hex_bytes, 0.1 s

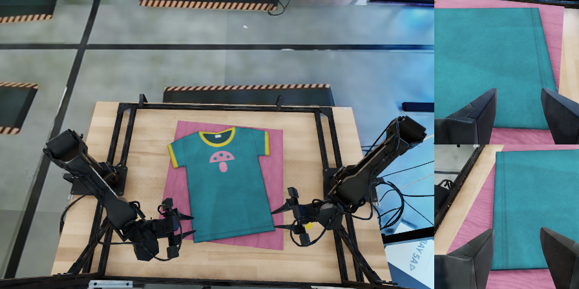R 199 872 137, -85 51 -10, -12 0 99, 37. L -80 874 120, 85 50 17, 18 2 -98, 36. Camera 1034, 0 90 43, 100 0 0

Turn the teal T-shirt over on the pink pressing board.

7F47E180D8157E37F48D68018338077F67E48068DE
